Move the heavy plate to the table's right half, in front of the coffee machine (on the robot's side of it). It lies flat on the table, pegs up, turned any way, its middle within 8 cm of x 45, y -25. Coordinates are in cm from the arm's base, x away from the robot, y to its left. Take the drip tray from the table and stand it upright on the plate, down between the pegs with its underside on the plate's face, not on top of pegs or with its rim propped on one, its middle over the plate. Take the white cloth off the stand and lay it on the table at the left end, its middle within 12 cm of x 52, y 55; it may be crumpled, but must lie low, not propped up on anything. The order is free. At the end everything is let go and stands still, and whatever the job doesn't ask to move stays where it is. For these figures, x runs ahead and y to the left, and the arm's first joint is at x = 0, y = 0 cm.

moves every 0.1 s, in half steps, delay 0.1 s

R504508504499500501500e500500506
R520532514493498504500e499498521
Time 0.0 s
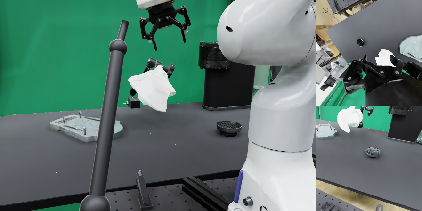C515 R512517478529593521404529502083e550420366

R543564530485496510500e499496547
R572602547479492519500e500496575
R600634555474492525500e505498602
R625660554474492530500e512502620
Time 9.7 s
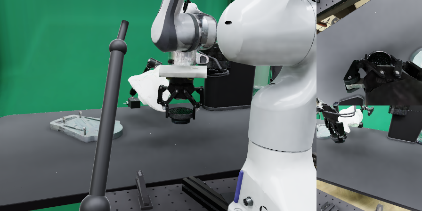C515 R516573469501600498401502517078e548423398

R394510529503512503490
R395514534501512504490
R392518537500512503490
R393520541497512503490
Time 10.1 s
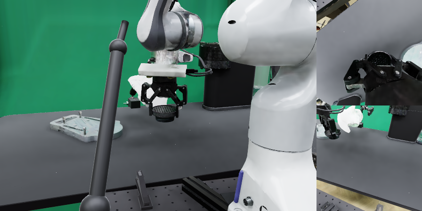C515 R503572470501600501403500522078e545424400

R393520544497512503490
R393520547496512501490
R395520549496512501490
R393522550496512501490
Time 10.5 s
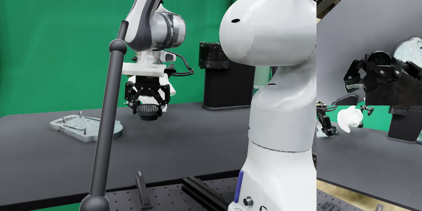C515 R489572475500600501404500528078e541427406

R393522550496512501490
R395524549496512501490
R395524549497512500490
R395524549497512500490
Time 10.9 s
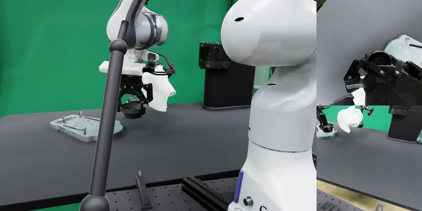C515 R474572480500600501406500534078e535432412

R396526550497512500490
R396526550497512500490
R396526550497512500490
R395526551497512500490
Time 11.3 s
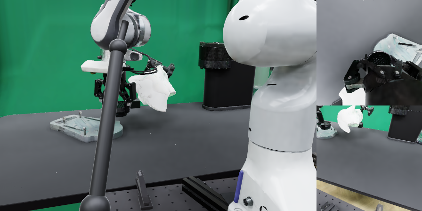C515 R462572484500600501408500538078e530437416

R396528550497512500490
R422528541497508500490
R429528539497508500490
R434528537497508500490
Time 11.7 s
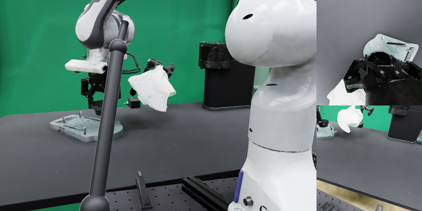C515 R451573488500600501409500542078e524442420

R436526535499508501490
R445524531
R452524526
R457524525497504500490
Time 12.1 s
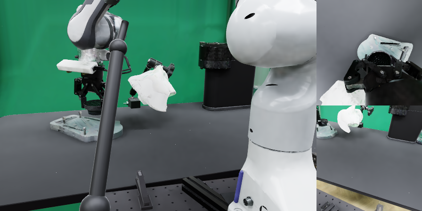C515 R444573490500600501411499545078e521446422

R461522523
R462522522
R464524520499504499490
R465524519
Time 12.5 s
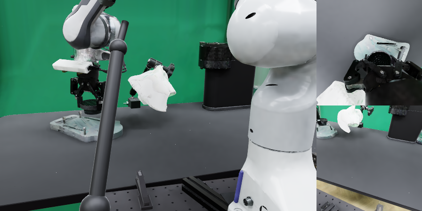C515 R441573492500600501411500546078e519448423

R466524518
R469524518499504501490
R476524516
R483522514
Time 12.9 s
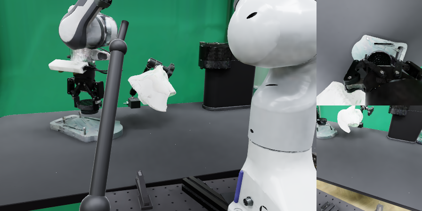C515 R438573493500600501412500547078e517450424

R486522512
R486522512
R486520509
R487520507
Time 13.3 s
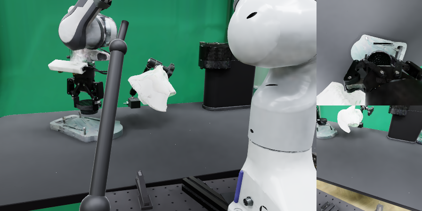C515 R437575494500600501412500547078e516452425

R490514504
R493508504
hold
R500496500
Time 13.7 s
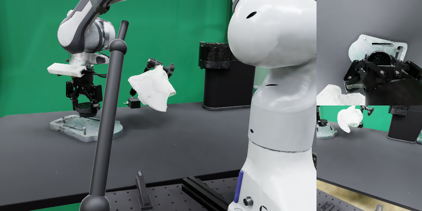C515 R436577495500600500412500548078e515454426

R501494499
R503496497
R503496494
R503496494
R503496494
R504496496
R504496496
R504496496
R501510499
R501522501
R499536504
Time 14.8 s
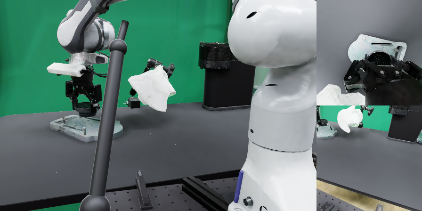C515 R436577495500600500412500548078e515454426

R494544506
R490546507
R486542512
R483538514
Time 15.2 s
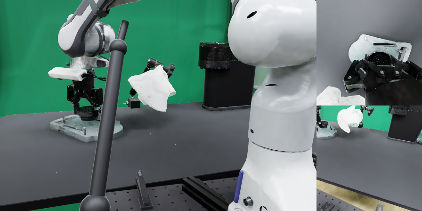C515 R437581494502600499412502548078e514455427

R482534516
R482530516
R483530514
R485530513
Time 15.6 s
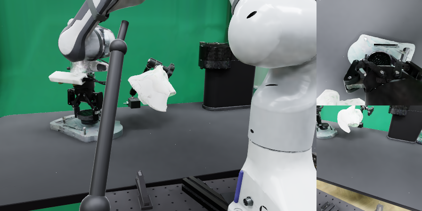C515 R437584494502600498412502548078e514457428

R485528513
R485522513
R485518516
R485516516
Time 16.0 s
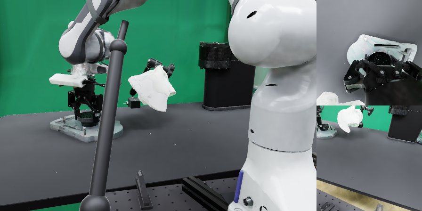C515 R438585494502600498412502548078e513458428

R485514516
R483514514
R486514512
R490512510
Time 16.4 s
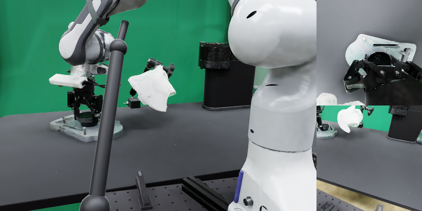C515 R436586495500600499412500548078e513459428

R494506506
R499506504
R501506501
R503506500
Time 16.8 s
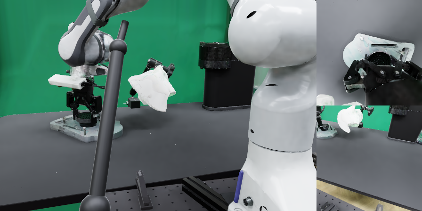C515 R435586496499600500412499548078e513459429

R503506500
R503506500
R503506500
R503506500
R503506500
R503506500
R503506500
R503506500499498499514
R503506500499498499505
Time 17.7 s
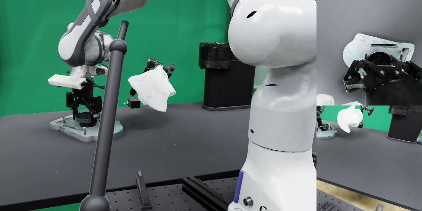C515 R435586496499600500412499548078e513460429

R503506500499498499505
hold
R499492501
R497482503
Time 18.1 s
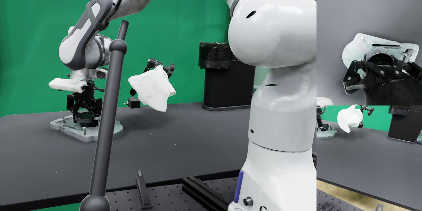C515 R436589495500600499412501548083e512461429

R499482501
R500486497
R504490493
R506490491
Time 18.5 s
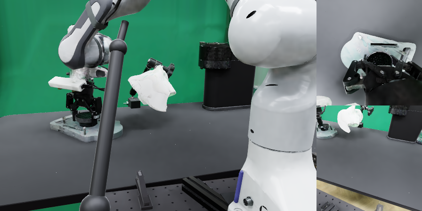C515 R435588497499600500412499547083e512461429

R501482482
R497472472
R492440470
R492412470
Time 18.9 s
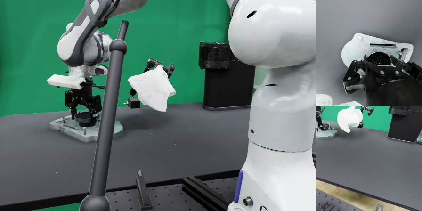C515 R433585496500600501411499546083e513459428

R479414493500504503500
R463430515501504504500
R450460532500506506500
R437486542500506508500
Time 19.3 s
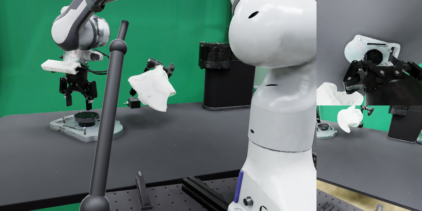C515 R429571497499600503411497545083e513456426

R427504552499506510500
R420514557499506510500
R439520544497504509500
R440520542497504509500
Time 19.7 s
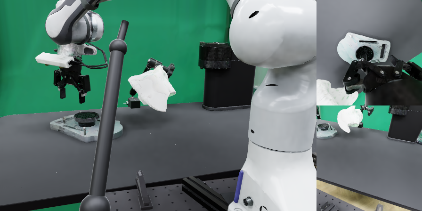C515 R421569504495600505411493546083e510461428

R443518539496504507500
R444512538496502507500
R454512531497502506500
R458514526497502506500
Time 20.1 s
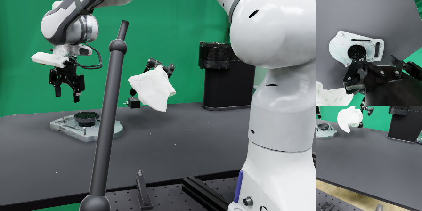C515 R415569509493600506412491546083e507468430

R464516523497502506500
R465514522497502506500
R469514520497502506500
R471514519497502506500
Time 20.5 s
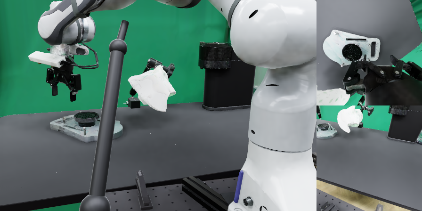C515 R411569512492599507412489546083e505474431

R472514517497502506500
R473514516497502506500
R476514513
R483514509
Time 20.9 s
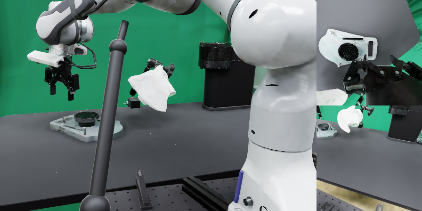C515 R409569514491599507412488547083e504477431

R486514506
R489514503
R490514502
R492514500
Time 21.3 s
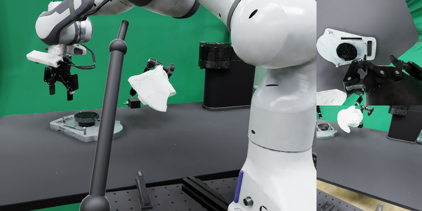C515 R408569514490599507413488547083e503479432

R493512502
R497508503
R497504503
hold
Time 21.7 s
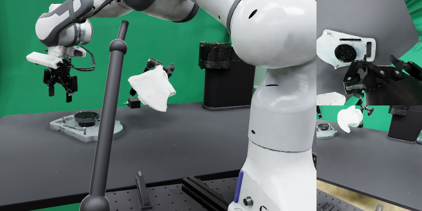C515 R408571514489599506413488547083e503481432

hold
hold
hold
hold
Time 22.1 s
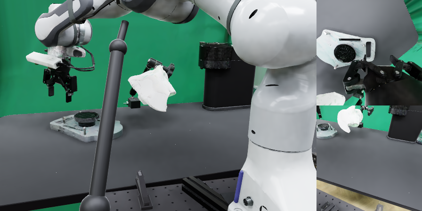C515 R407571515489599506413487547083e503482432

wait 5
R503514500499500499460
R503528500499498499460
R500548503500498500462
R496562507500498500471
